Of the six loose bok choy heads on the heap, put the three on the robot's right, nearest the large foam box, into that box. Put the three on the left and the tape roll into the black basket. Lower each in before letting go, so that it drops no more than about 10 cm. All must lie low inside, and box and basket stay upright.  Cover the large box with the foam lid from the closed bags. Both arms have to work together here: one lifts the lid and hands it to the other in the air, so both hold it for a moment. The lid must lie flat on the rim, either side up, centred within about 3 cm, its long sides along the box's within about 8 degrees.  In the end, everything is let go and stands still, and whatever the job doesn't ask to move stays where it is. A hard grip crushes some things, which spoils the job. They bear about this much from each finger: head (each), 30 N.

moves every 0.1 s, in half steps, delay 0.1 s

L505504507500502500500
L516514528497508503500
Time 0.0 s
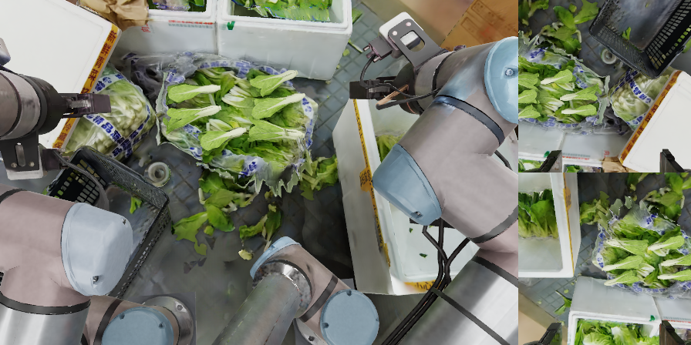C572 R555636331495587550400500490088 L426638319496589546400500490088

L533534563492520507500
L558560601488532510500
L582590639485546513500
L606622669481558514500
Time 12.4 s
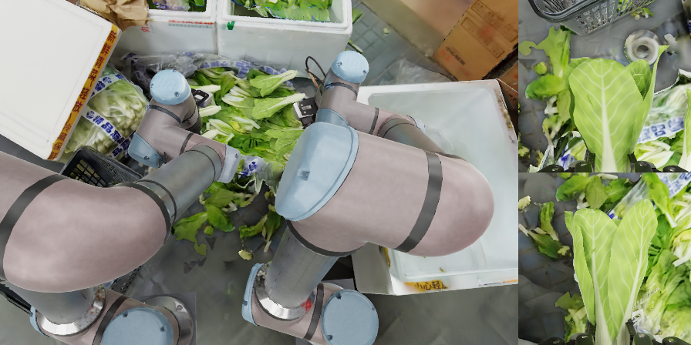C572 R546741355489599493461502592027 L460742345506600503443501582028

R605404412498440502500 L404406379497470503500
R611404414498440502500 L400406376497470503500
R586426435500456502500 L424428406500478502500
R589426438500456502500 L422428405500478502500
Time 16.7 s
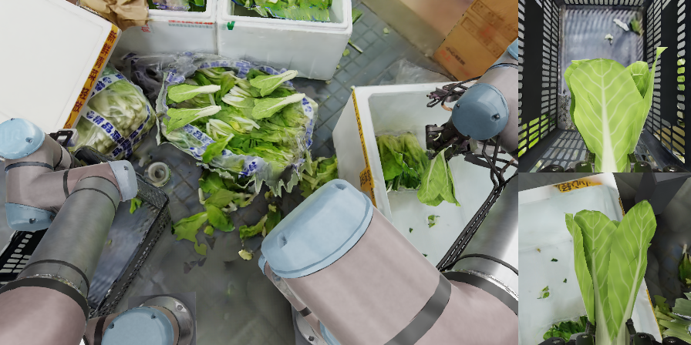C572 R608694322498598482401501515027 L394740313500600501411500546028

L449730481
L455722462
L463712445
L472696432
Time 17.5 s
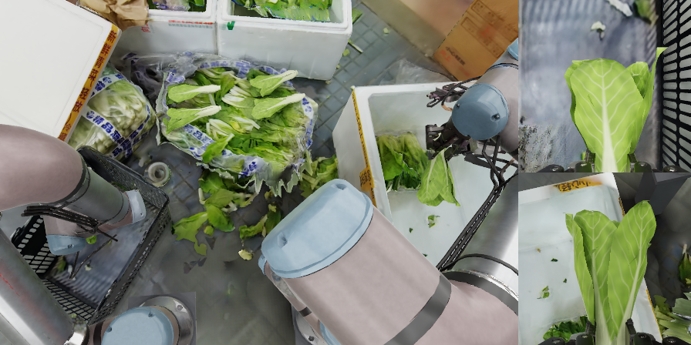C572 R608694322498598482401501515027 L385788303500600501411500546028

L499588438
L500562453
L501540467
L500522480
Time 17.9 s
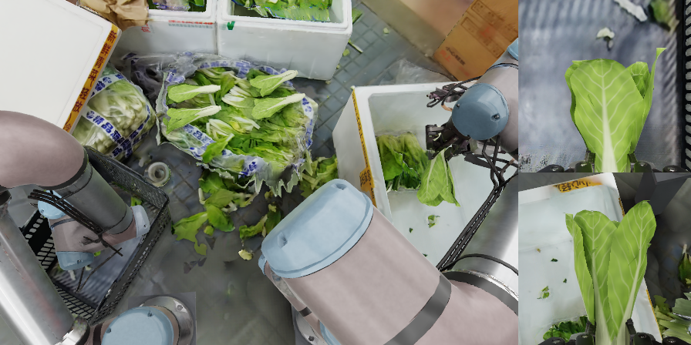C572 R608694322498598482401501515027 L385798296500600501411500546028

L501512488
L500506492
L499504496
L499502496
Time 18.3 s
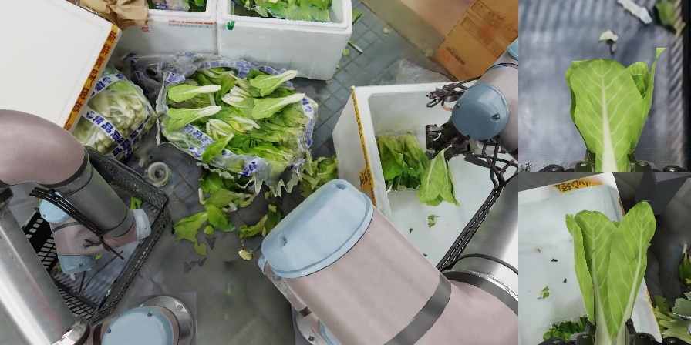C572 R608694322498598482401501515027 L385800295500600501411500546028

hold
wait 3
R506508501
R521528507
R545560512500496500500
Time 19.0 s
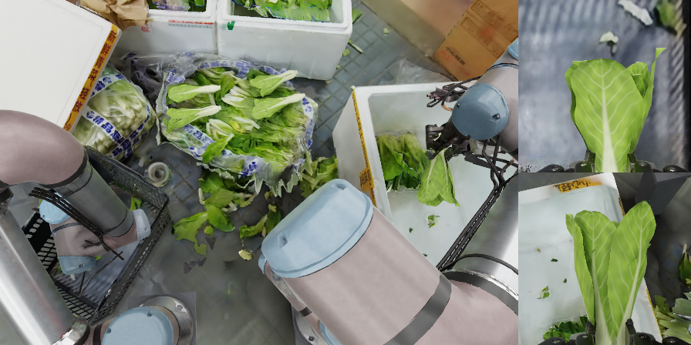C572 R608694322498598482401501515027 L385800294500600500411500546028

R570598515500494500500
R595640515500490500500
R615678509500486500500
R627714499500484500500
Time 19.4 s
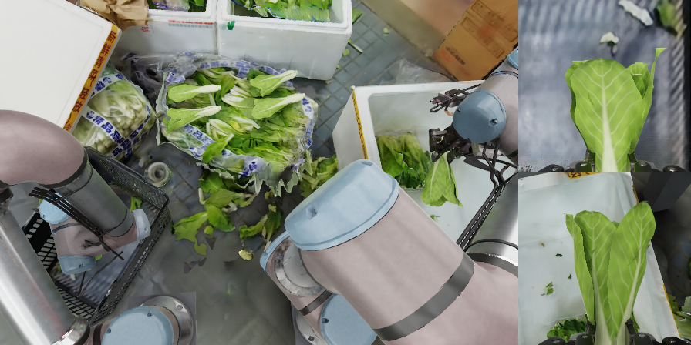C572 R617706324499598482401501513027 L385800294500600500411500546028

R599674495500486500500
R598694481500486500500
R593712467500484502500
R591738450500484502500
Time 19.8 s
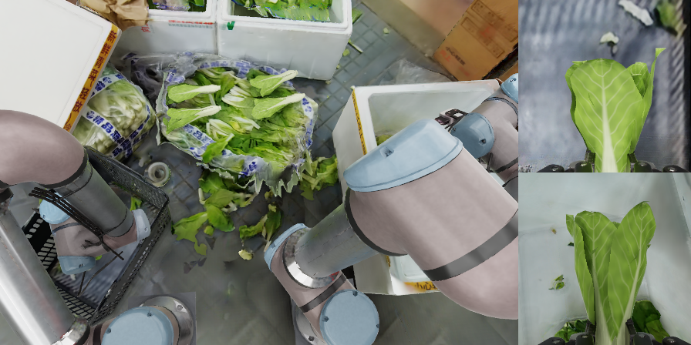C572 R630730323500598482400501507027 L385800294500600500411500546028

R569694456500486502500
R560702441500486500500
R546704430498484500500
R536714418498484500500
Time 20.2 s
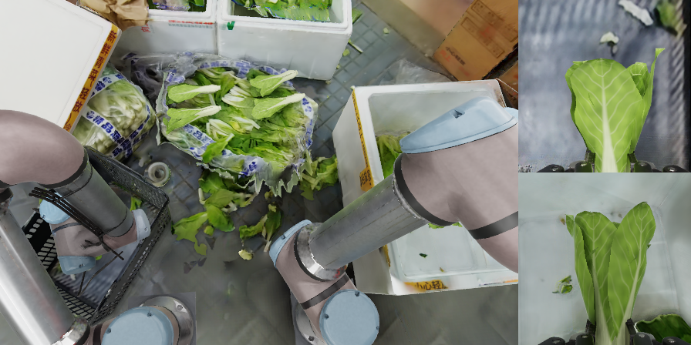C572 R640755318500598482400501501027 L385800294500600500411500546028

R524714409498484502500
R510698408498484502500
R500672414498486502500
R492638426498488502500
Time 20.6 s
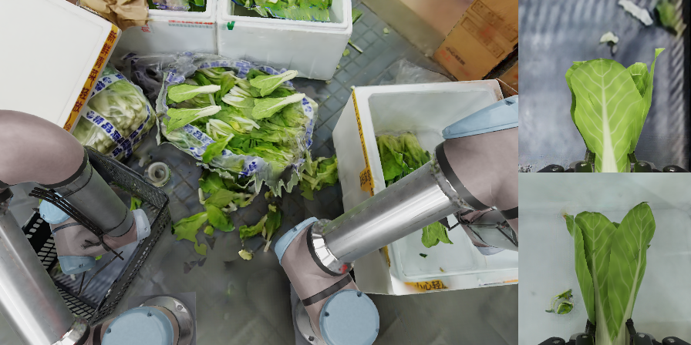C572 R643780307501598481400500494027 L385800294500600500411500546028

R490600444500490500500
R492564463500494500500
R493536478
R496518489
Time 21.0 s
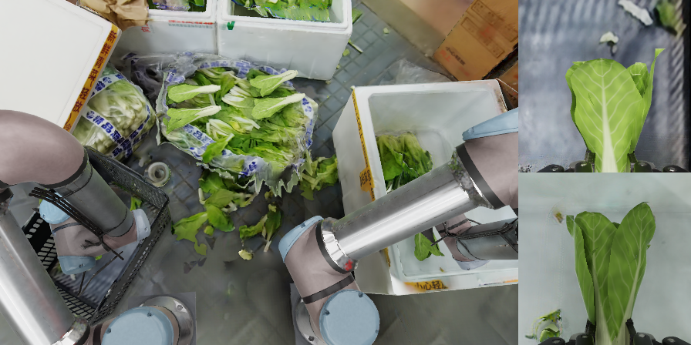C572 R642791301502598481400500490027 L385800294500600500411500546028

R497510493
R497504495
R498502498
hold
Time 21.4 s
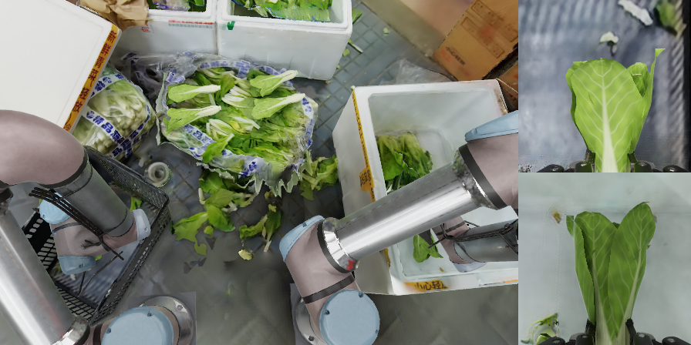C572 R642792300502598481400500490027 L385800294500600500411500546028

hold
hold
R500496500500500500523 L500496500500500500523
R500490500500500500523 L500490500500500500523
R500470500500500500523 L500470500500500500523
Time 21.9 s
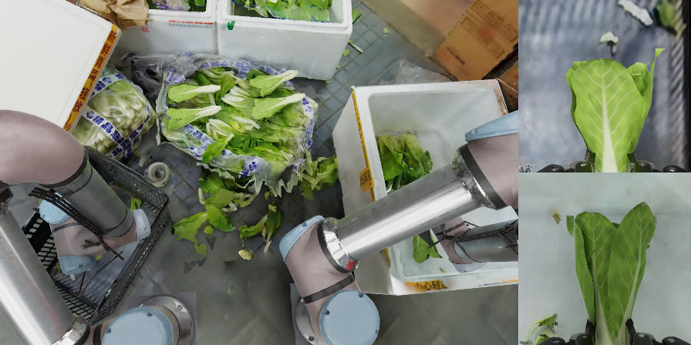C572 R641792300502598481400500490027 L385800294500600500411500546028

R500450500500500500522 L502452500500500500523
R496414507500500500507 L502418500500500500516
R491382514 L504390501
R478362528 L507368504
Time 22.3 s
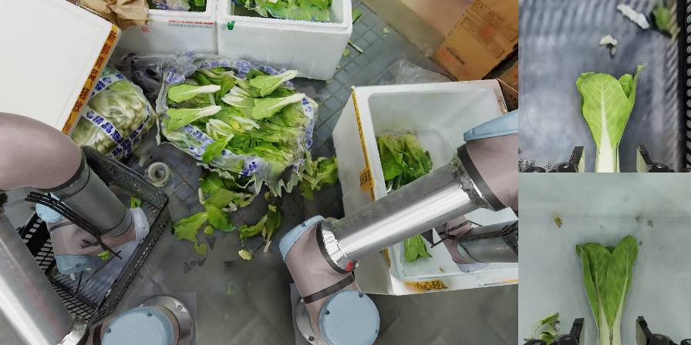C572 R641785300502598481401500490050 L385793295500600500411500546051

R467350540 L509356506
R454350553 L516350512
R445352564 L521348517
R435358574 L531350525
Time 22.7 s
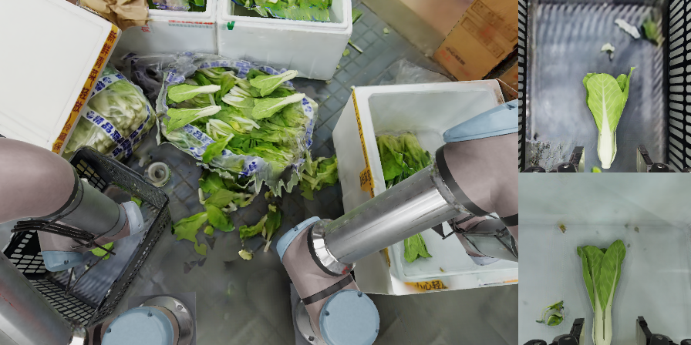C572 R637768305502598481401500490050 L386775296500600501411500546051

R429362583 L538354533
R425370590500512498500 L549360546498508500500
R420376595502524498500 L555366557498514500500
R415382600502534498500 L564376571500520500500
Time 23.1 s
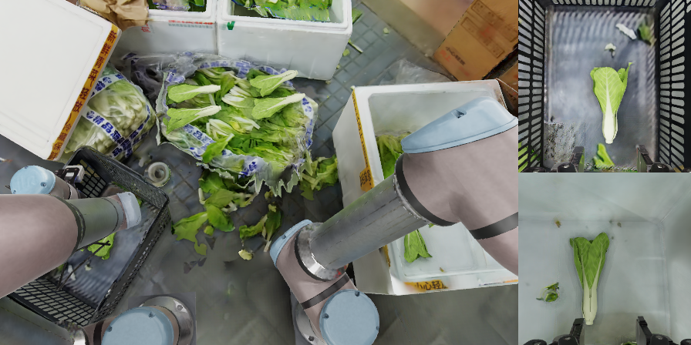C572 R629752315501598481400500492050 L391758301500600500412500547051

R410388603502540498500 L571384579500524500500
R407394609502544498500 L577392588500526500500
R404398610504546499500 L579398595500526500500
R401400614504546499500 L584402602500526500500
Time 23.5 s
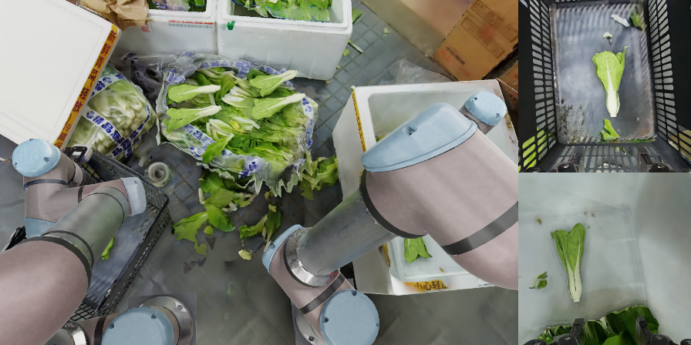C572 R618740327499598482400501509050 L399745310500600500417500556051

R399400617505548497500 L585404607500526500500
R421424589502536498500 L566426582500520500500
R419422591502536498500 L568426584500522500500
R416420594502536498500 L571424589500522500500
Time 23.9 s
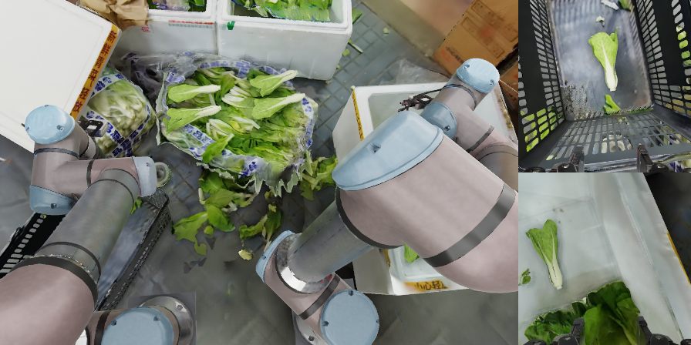C572 R607729340496599483404501526050 L408734322500600500423500563051

R407412605502540498500 L578416601500524500500
R399404615502544498500 L584408611500526500500
R421424591502534498500 L567428586500520500500
R416422594502536498500 L569424589500520500500
